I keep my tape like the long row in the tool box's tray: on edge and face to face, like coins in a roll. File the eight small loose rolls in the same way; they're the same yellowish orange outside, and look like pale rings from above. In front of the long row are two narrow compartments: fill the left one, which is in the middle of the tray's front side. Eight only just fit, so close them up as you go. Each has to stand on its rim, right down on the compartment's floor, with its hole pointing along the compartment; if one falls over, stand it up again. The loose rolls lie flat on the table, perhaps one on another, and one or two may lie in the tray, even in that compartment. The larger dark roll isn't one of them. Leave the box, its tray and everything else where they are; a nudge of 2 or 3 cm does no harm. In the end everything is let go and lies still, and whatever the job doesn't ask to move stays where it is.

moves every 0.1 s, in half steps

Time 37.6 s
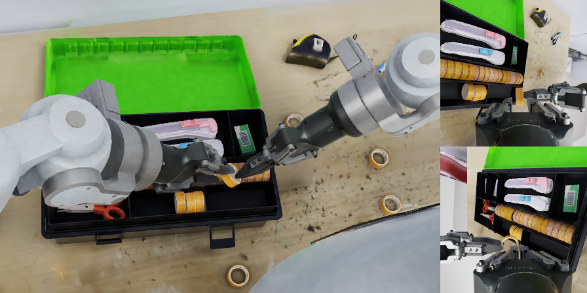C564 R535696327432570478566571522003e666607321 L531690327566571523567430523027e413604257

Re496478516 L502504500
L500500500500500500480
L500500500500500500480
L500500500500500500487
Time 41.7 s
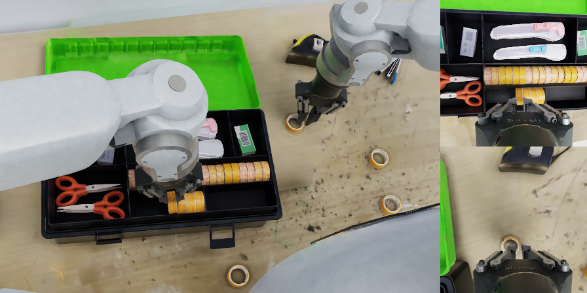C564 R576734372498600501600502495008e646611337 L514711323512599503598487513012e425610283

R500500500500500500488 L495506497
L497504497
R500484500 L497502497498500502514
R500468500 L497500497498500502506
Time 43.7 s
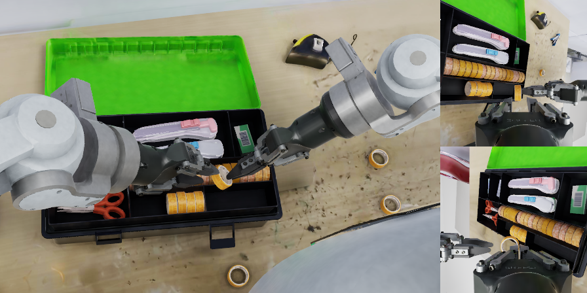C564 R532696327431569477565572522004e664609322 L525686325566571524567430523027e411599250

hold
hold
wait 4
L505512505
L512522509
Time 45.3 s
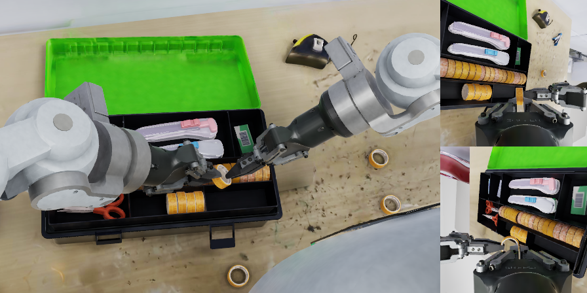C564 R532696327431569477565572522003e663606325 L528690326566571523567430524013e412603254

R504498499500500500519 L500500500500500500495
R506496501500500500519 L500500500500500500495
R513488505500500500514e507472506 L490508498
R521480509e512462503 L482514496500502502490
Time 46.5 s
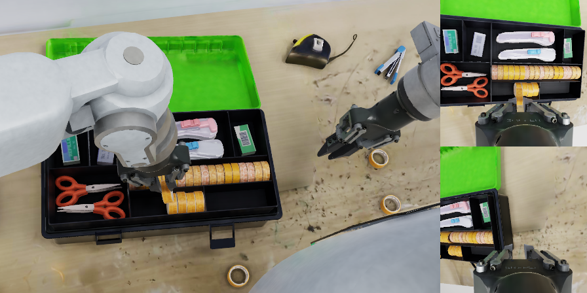C564 R575702342462593495593537498020e676591313 L509697322518598503597482515013e418602274

R609548542501530459500 L476516499496506519490
R611554542501530459500 L487520501499502506490
R610558540502526464500e496524501 L489514502
R608558537501524467500e496528499 L498504498
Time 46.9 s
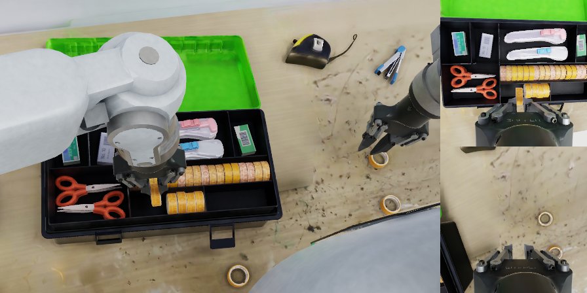C564 R598713350489599501597511480020e675592313 L507699322512599502598488513013e420603278

R597554533501518478500
R583546533501510486500
R563532523500506492500
R544522514
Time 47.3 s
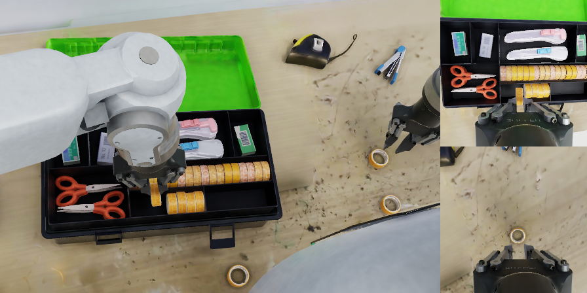C564 R612721355498600502596502473020e675594313 L507699322512599502598488513013e420603278

R523512507 Le501490506
R514506501 Le501490506
R506502499
R504502499
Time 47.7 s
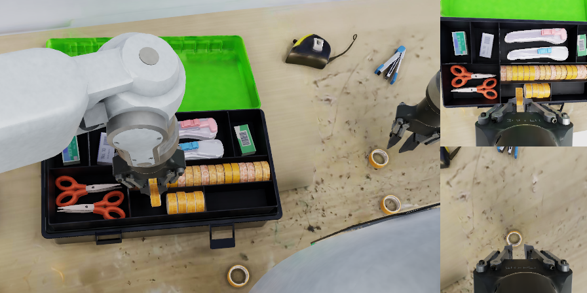C564 R614722356499600502596502473020e676594313 L507700322512599502598488513013e420602279

R504502499
R504502499
hold
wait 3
R503506503 L508508500
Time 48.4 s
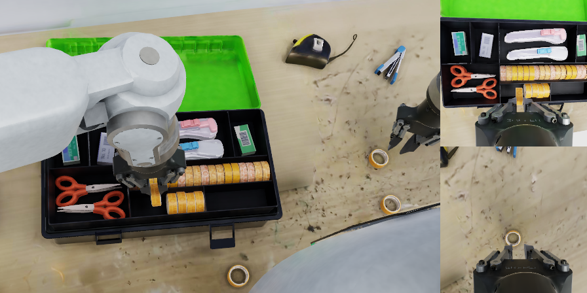C564 R614722356499600502596502473020e676594313 L507699322512599502598488513013e420602279

R503512503 L516516502
R506528499 L510532500
R507540495 L500544500
R508546494 L495546497
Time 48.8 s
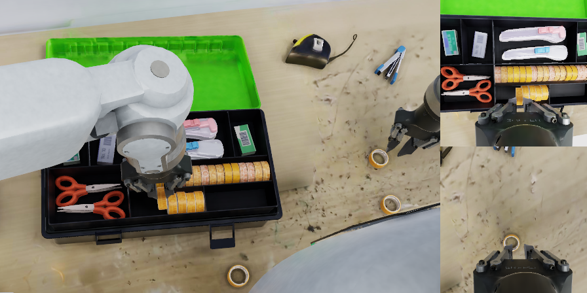C564 R616728357499600503596502473020e674596314 L509705323512599502598487512013e422605281

R503546495 L497542497
R501534496 L502530498
R501524496 L508520500
R498512498500500500479 L502512500
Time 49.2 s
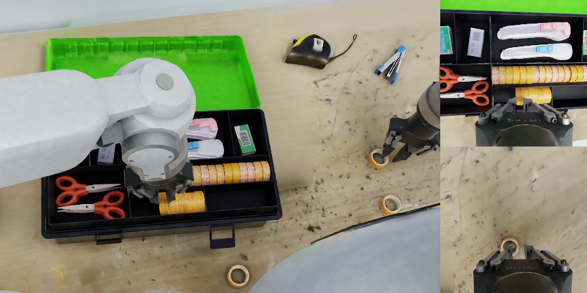C564 R616734356499600502596502473016e673599316 L511710323512599502598488513013e423607282

R498504498500500500479 L494510499
R498500498500500500488 L496506499
L496504499
R498486498 L496504499500498502514
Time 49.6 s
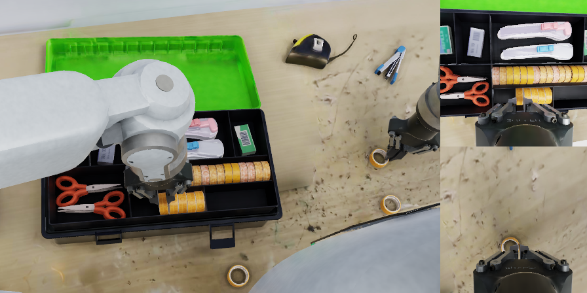C564 R616734356499600502596502473004e673598315 L510711323512599502598488513013e423607282

R498472498 L496502499500498502506
R490440500 L497498497
R480418499 L498492498
R443410491502494511496e521482472 L498480500
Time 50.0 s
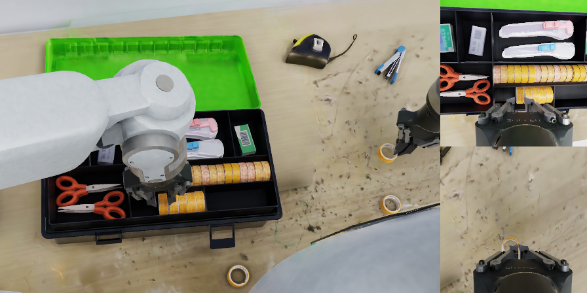C564 R614722355499600502596502473004e676594312 L510710322512599502598488514018e423607281

R410414479500488518496e516490475 L499468504
R389428464498482526496 L505446507504498491500
R384440461499476533496 L511432505506494481500
R384448461500474537496 L517434506510490465510
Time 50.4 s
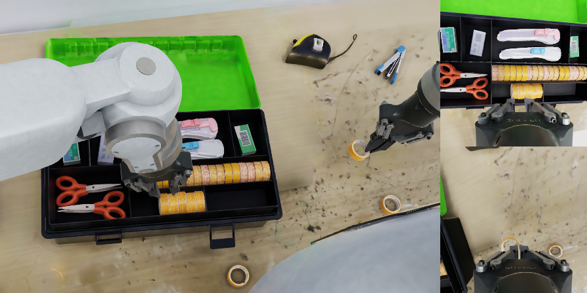C564 R595710348482598500597518484004e678593309 L511701322518598504597481516018e420603277

R383450465502474537496 L528442504513486452510
R383456463500472537496 L522452501512484449507e459484382
R380462458499472539496 L527454498512484449500e473488393
R380474458499472539496e484538515 L526460502510484455500
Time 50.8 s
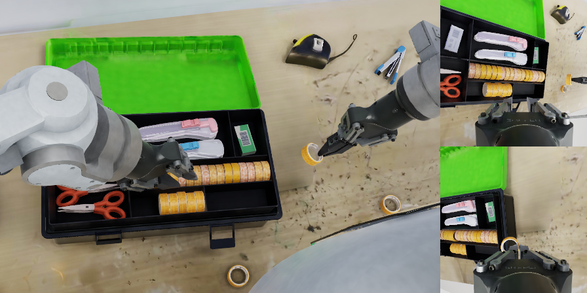C564 R567700340453588493588548506004e676595311 L518689324556581518578441522028e411599254

R379480454497472538496e477548521 L527466500509488461500
R378486458496476534496 L524486503505492477500
R382488460497478530496 L515508506500496492500
R394490463498482526497 L511508505
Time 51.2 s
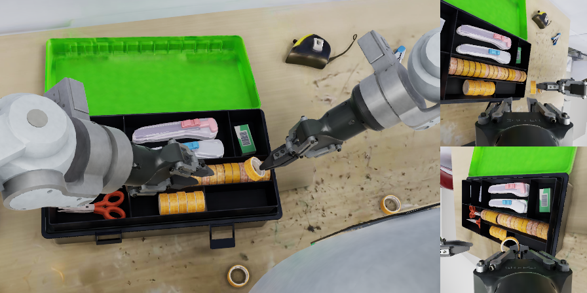C564 R542697331435574481571567519004e670605317 L523686324567571523567430523028e410599249

R409494469499486520497 L502506502
R437496479500494510497 L498504502
R458496488
R479496493
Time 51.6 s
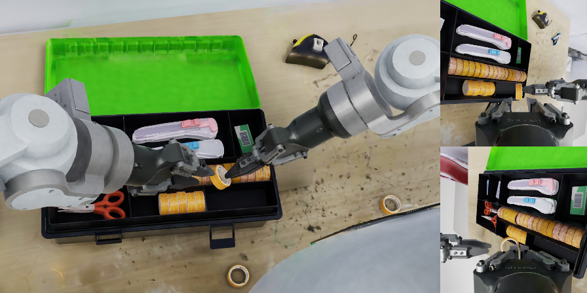C564 R531696327432570478566572522004e664611321 L523686324567571523567430523028e411599249

R491496496e493494513
Re498490510
hold
hold
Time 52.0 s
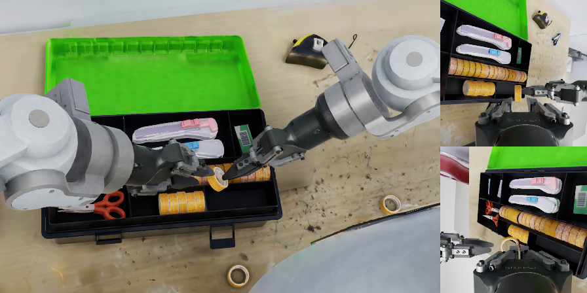C564 R530696326431569478566572522004e663610322 L523686324566571523567430524028e411599249

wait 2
L507510504
L515522507
L515522506
Re495484513 L513516505
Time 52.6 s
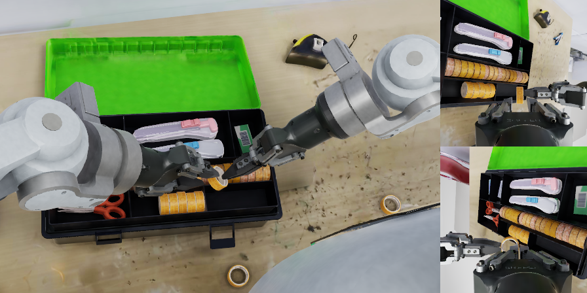C564 R530696326431569478566572522004e663610322 L525690325566571523567430524028e412602252

Re494482517 L507508504
L502504500
L500500500500500498479
L502500500500500498479
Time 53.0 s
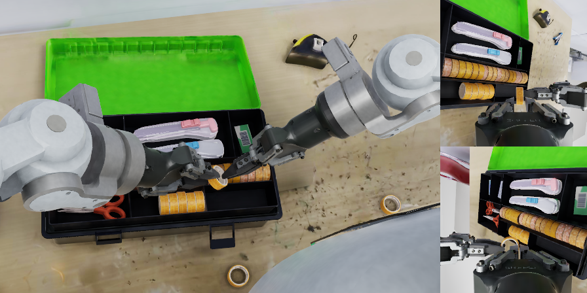C564 R530696327431569478566572522004e663608324 L527691326567571523567429523016e412603253

L500500500500500500487
Re495486511 L498500500500500500495
R502498500500500500519e497482512 L498500500500500500495
R504494501500498500519 L498500500502498500495
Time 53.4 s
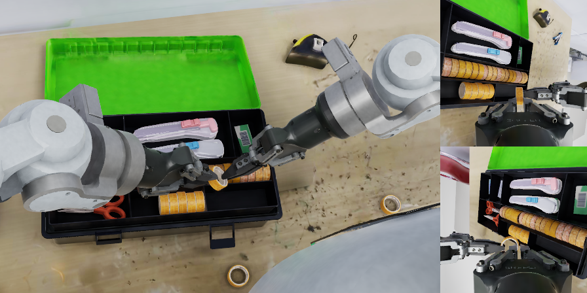C564 R531696326431569478566572522012e663606325 L526691326567571523567429523012e412603253

R513486505500500500514 L490508498502500502490
R521478507 L486512491
R551482512501504494500 L469514493496504516490
R577488514503508488500e543450467 L456516494491508531490
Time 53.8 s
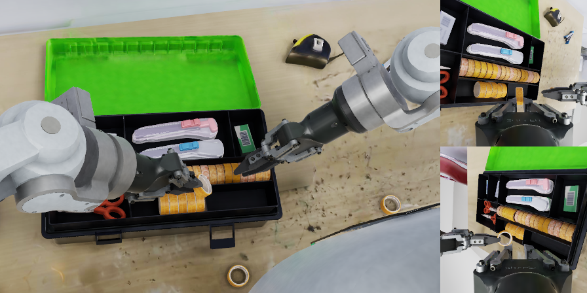C564 R538693328433572479569570521021e668601321 L520695324560578520574437524012e412602253

R606504512501516478500 L461500499493512539490
R621516507501522469500 L461498499492516545490
R624524504502526466500 L462496497492516545490
R622526504501528461500 L459500499491516547490
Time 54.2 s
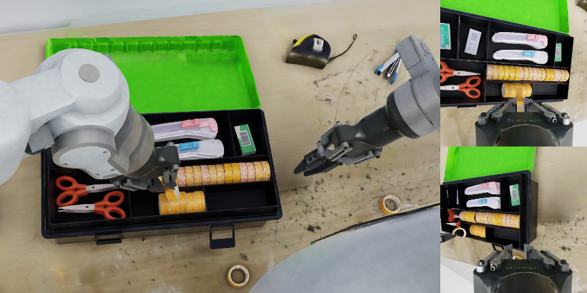C564 R564698331450586490586551508021e677592311 L510696322531595508593468519012e414601265

R621534501501528459500 L462504495493514541490
R616538504503528460500 L463504500494512534490
R615548500501528461500 L471514500496506519490
R612554497498528463500 L487520505499502506490
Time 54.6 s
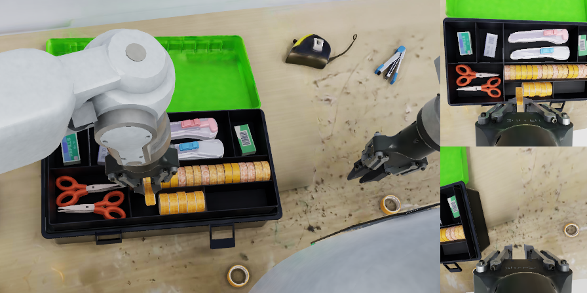C564 R589706333477597500597523490021e680589305 L504698322512599502598488513012e418602275

R613560497500526465500e503514486 L491514502
R613564499501524467500e503518488 L498506500
R601558499499518477500
R586550501499512485500
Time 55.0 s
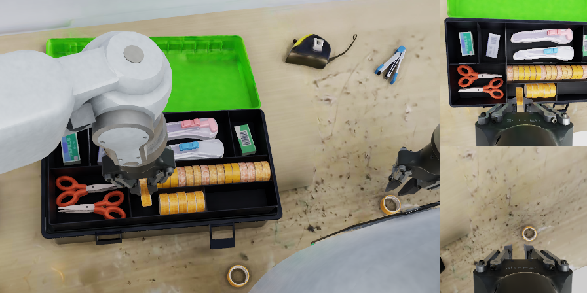C564 R610718334496600502597504476021e681591303 L503699322512599502598488513012e418602275

R566536501500506492500 Le498486508
R546524498 Le500484508
R521512499 L501498504
R509506496
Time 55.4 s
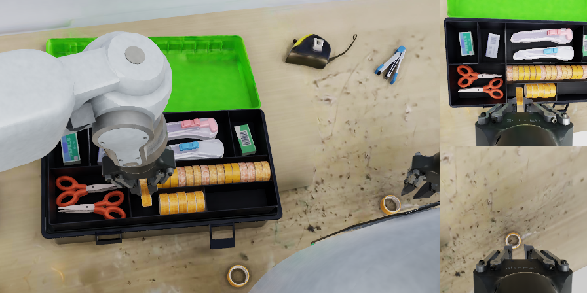C564 R617722334499600502597501475021e682590302 L503699322512599502598488513012e418601276

R501502496
hold
hold
hold
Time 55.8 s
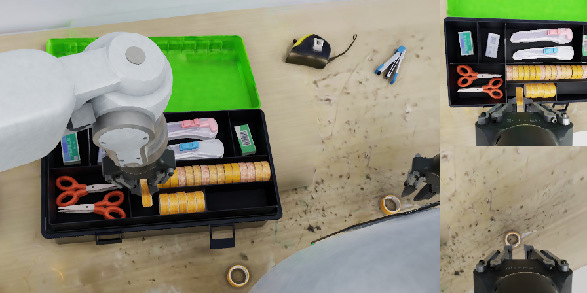C564 R618722333499600502597501475021e682590302 L503700322512599502598488513012e418601276

hold
hold
hold
hold
R502506500 L508508500
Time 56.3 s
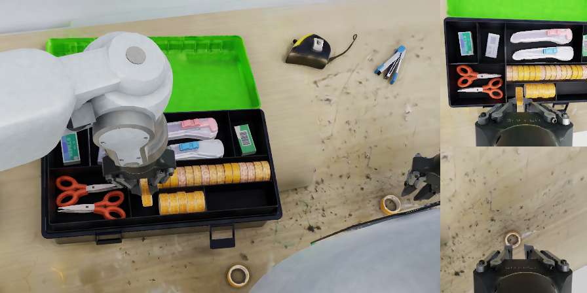C564 R618722334499600502597502475021e682590302 L504700322512599502598488513012e418601276

R502512498 L518514500
R507528497 L513530497
R508542494 L503542497
R508546494 L497544495
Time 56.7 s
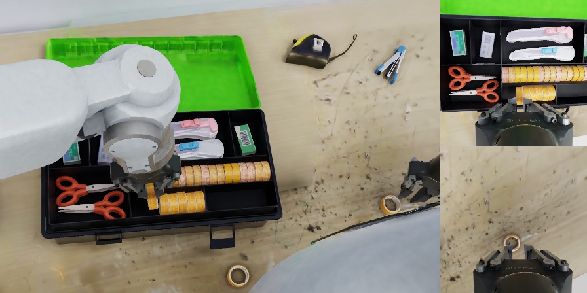C564 R618728334499600503597502475021e681592303 L506705322512599502598488513012e420604278

R505546495 L499540496
R503536497 L505528497
R503524495 L509518498
R501512496500500500479 L504512499
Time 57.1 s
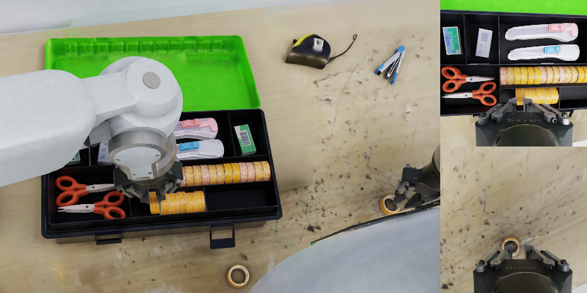C564 R619734334499600503597502475016e679595306 L507710323512599502598488513012e422606279

R501506496500500500479 L497510497
R501502496498500500488 L497506497
R501502496 L497504497
R501488496 L497502497500500500514
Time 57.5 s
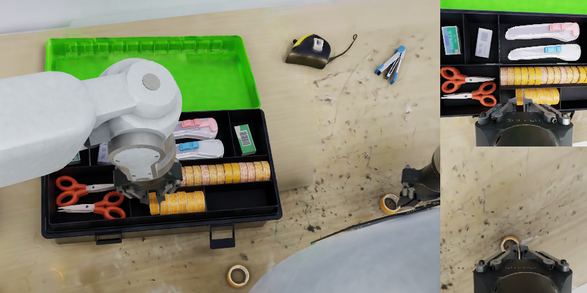C564 R619734333499600502597502475003e679595305 L507711323512599502598488513013e422606279

R500474498 L498500498500500500506
R491442502 L499496496
R483420502 L501492496
R442412501502494511497 L500478498
